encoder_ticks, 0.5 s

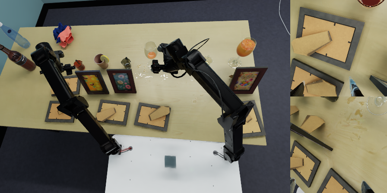R joints 38 118 123 -59 -20 33, 377 61 222, 21 62 -76, 25 -78 -57, 68. L joints 35 133 149 -89 -12 19, 381 603 182, 10 34 -94, 31 -91 -29, 52. Camera -14 11 943, 33 14 -93, 5 -99 -13
2479,3392,3453,1377,1815,2424,68,2441,3559,3741,1030,1913,2260,52

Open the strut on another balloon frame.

2479,3392,3453,1377,1815,2424,69,2476,3554,3702,1111,1875,2006,52
